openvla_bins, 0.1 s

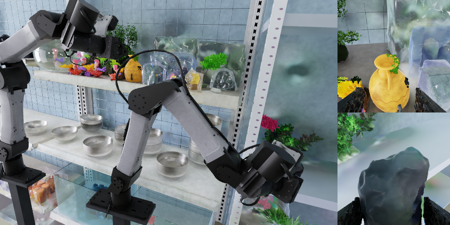R 333 183 578, 78 10 61, 55 33 -76, 59. L -169 -211 709, 52 -7 85, 84 23 -49, 50. Camera 507, 5 -95 -31

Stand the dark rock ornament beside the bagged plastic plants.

141 129 141 128 128 122 50 128 128 128 128 128 128 137
